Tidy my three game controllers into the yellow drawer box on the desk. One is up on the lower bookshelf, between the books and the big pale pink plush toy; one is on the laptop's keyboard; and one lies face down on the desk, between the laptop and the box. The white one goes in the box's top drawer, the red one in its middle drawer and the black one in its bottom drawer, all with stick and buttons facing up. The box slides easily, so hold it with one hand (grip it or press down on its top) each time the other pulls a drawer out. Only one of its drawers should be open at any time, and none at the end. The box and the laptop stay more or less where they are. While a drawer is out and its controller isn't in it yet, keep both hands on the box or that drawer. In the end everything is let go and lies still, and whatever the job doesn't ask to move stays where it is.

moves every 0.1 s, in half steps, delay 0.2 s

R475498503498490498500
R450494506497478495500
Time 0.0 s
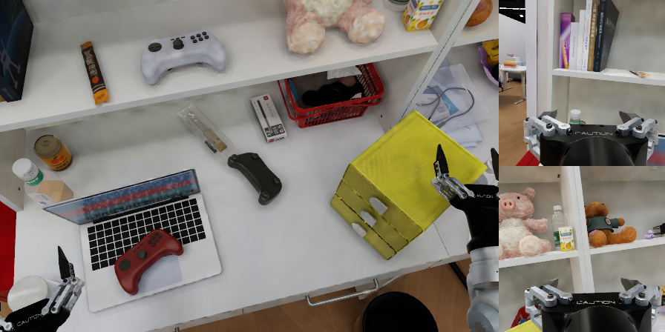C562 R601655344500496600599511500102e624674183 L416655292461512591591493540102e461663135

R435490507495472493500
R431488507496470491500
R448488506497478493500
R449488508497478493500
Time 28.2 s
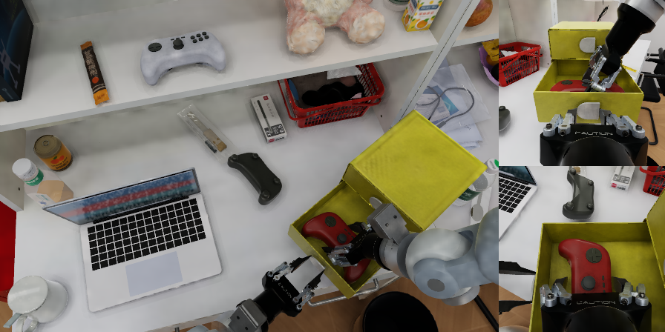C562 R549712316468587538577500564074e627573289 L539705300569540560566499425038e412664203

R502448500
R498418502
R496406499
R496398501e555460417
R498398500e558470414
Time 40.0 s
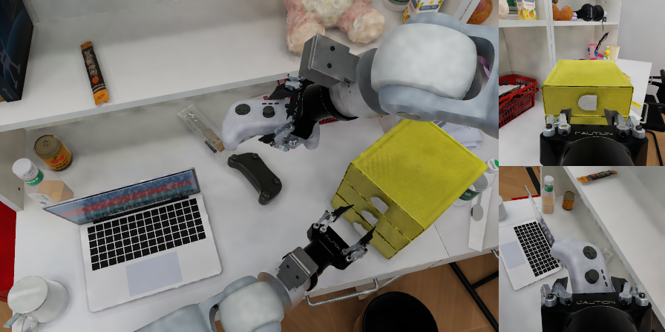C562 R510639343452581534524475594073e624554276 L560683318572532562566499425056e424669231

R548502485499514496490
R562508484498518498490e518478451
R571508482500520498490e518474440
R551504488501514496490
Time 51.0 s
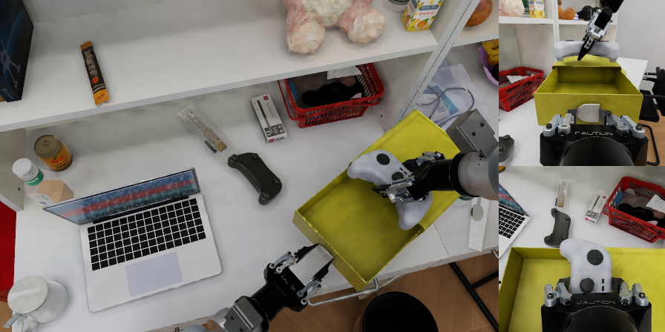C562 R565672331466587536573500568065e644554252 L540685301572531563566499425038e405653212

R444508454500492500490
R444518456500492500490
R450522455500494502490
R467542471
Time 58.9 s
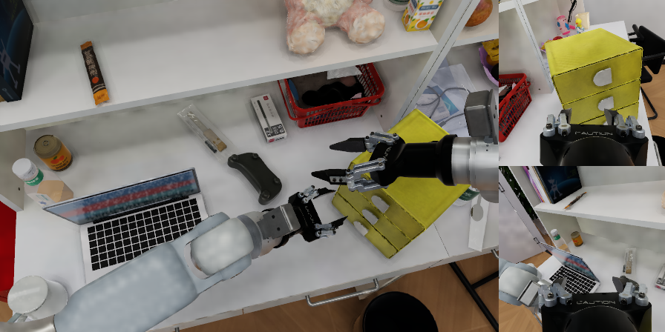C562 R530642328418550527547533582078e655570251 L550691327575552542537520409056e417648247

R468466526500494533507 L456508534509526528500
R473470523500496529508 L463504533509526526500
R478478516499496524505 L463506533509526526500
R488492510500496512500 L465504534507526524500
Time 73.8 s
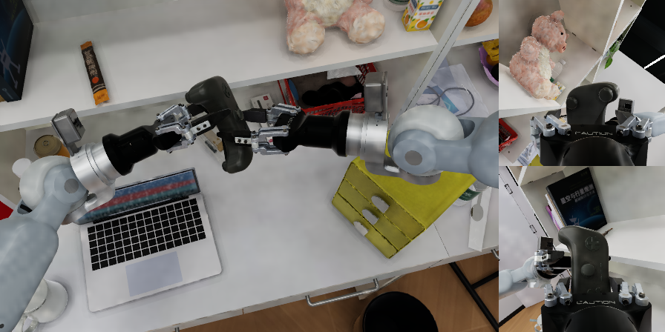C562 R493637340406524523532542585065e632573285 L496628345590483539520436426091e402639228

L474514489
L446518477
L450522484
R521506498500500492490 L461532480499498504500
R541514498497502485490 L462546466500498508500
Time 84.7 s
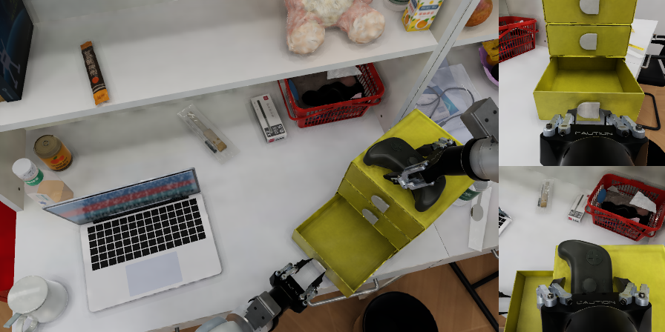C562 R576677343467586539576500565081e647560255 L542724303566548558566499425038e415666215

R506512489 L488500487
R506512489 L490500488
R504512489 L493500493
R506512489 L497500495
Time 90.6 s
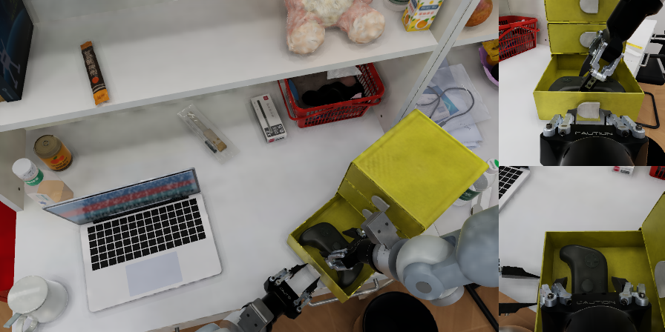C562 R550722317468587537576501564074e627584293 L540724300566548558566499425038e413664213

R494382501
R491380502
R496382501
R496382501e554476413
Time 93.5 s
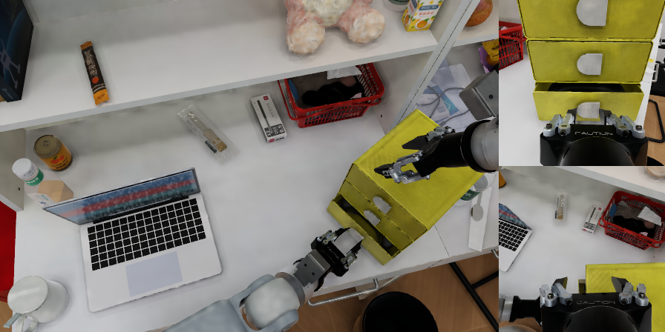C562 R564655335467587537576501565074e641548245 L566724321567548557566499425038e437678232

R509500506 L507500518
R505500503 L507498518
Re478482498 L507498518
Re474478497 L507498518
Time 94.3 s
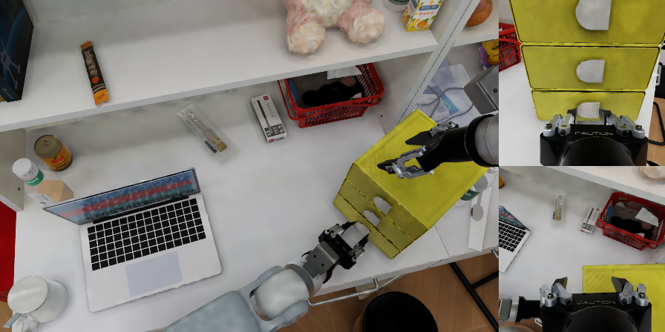C562 R565655336468587537576501565074e633541244 L570724325567548557566499425038e441679236

L496498507
L496498507
L496498509
L496498509
L496498507
L496498507
L496498509
L496498509
L496498507
L496498507
L496498509
L496498509
L496498507
L496498507
L496498509
L496498509
L496498507
L496498507
L496498509
L496498509
L496498507
L496498507
L496498509500498500520
L496498509500498500520
L496500509500498500518
L492502509500498500505
L492502509
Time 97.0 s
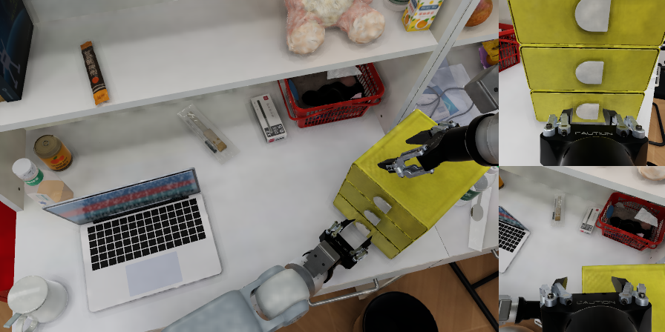C562 R566655337468587537576501565074e633541244 L570723325567548557566498425054e441679236

L492502509
L490502510
L476498497
L460496484
L447480469
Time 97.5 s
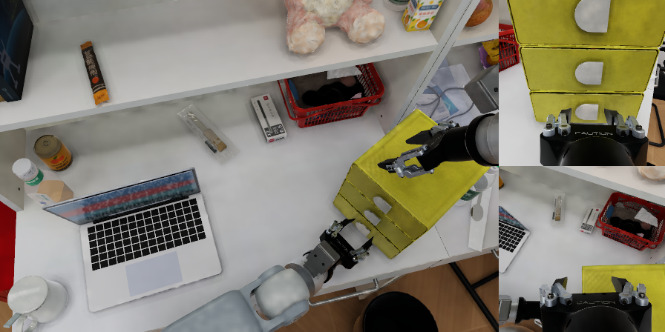C562 R566655337468587537576501565074e633541244 L570723324567547557565498424056e439679234

L444464464
L453458472
L464462478
L477478491
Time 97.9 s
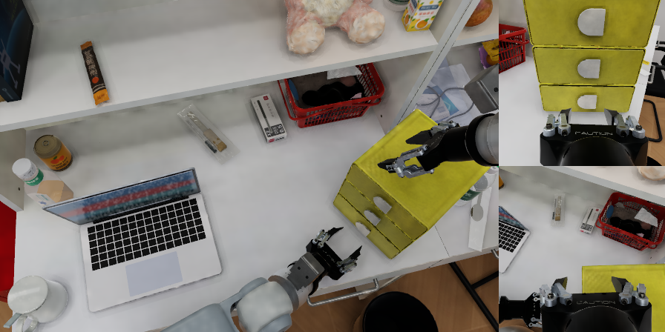C562 R566655337468587537576501565074e633541244 L561718317567548557566498425056e432676230

L487494504
L490504508
L490504508
L490504508
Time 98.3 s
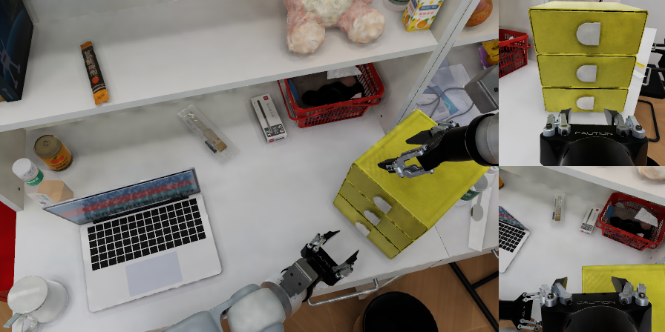C562 R566655337468587537576501565074e633541244 L559714315567547557565498424056e428675227

L490504508
L490504508
L490504508
L493504507
L495504505
L497502504
hold
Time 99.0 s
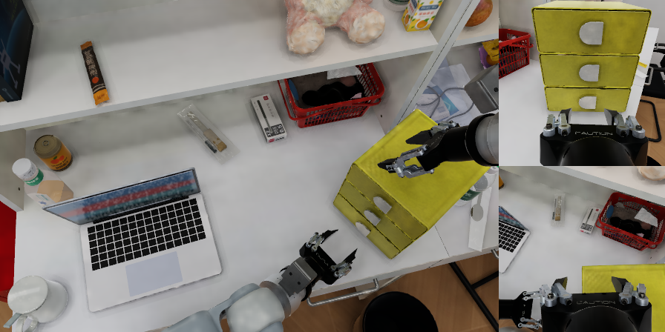C562 R566655337468587537576501565074e633541244 L558715315567547557566498425056e428674227

hold
hold
hold
hold
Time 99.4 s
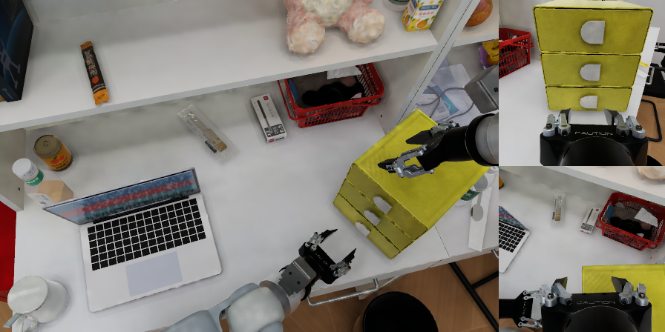C562 R566655337468587537576501565074e633541244 L558715316566548558566498425056e428674227

hold
hold
hold
hold
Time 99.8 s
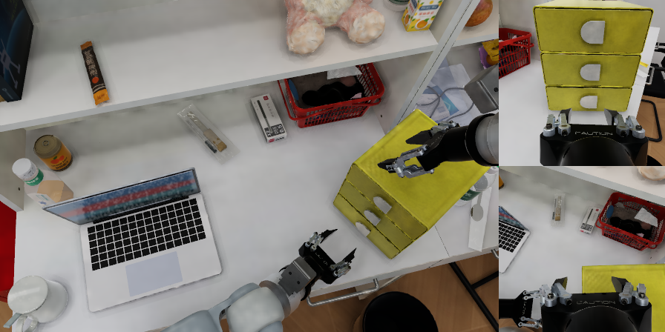C562 R566655337468587537576501565074e633541244 L558715316566548558566498425056e428674227

hold
hold
hold
hold
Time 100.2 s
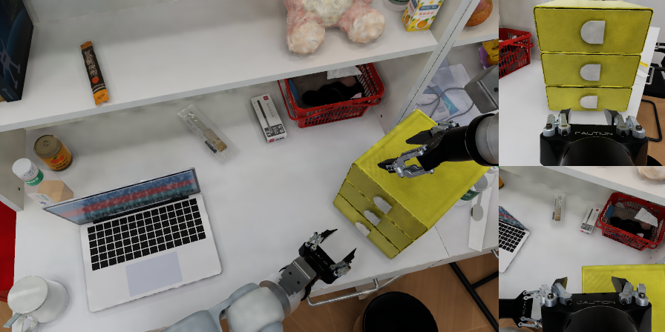C562 R566655337468587537576501565074e633541244 L558715316566548558566498425056e428674227

done
